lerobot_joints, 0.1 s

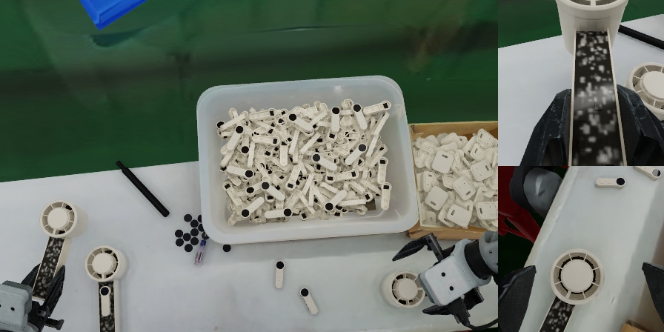R joints -39 -92 78 24 42 -61 73, 146 -259 103, -21 58 -79, 93 36 2, 80. L joints 27 36 35 -15 -28 19 -46, 220 293 80, 85 -29 -43, -32 -95 1, 27. Camera 149 -11 867, 26 -2 -97, -10 -100 0
{"right_j1.pos": -38.9, "right_j2.pos": -91.8, "right_j3.pos": 77.6, "right_j4.pos": 24.5, "right_j5.pos": 41.6, "right_j6.pos": -60.8, "right_j7.pos": 73.5, "right_grip.pos": 98, "left_j1.pos": 26.5, "left_j2.pos": 35.7, "left_j3.pos": 34.6, "left_j4.pos": -15.2, "left_j5.pos": -28.0, "left_j6.pos": 18.6, "left_j7.pos": -45.8, "left_grip.pos": 33}

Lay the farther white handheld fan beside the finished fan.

{"right_j1.pos": -34.1, "right_j2.pos": -96.8, "right_j3.pos": 77.3, "right_j4.pos": 28.1, "right_j5.pos": 44.2, "right_j6.pos": -63.3, "right_j7.pos": 73.7, "right_grip.pos": 99, "left_j1.pos": 26.5, "left_j2.pos": 35.7, "left_j3.pos": 34.6, "left_j4.pos": -15.2, "left_j5.pos": -28.0, "left_j6.pos": 18.6, "left_j7.pos": -45.8, "left_grip.pos": 15}
